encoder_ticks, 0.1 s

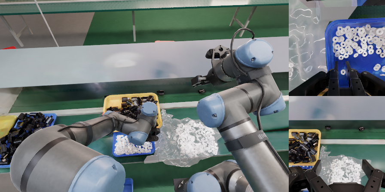R joints -72 -53 -112 -76 83 14, 372 -304 413, 49 2 -87, 3 -100 -1, 88. L joints -117 -96 -131 -43 90 152, 311 -54 30, 0 1 -100, 0 100 1, 19. Camera -89 -11 908, 64 -3 -77, -6 -100 -1
1232,1444,769,1186,2990,2205,88,719,953,560,1558,3071,3782,19

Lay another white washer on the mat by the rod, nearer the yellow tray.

1232,1444,769,1186,2990,2205,88,720,947,557,1568,3071,3782,19
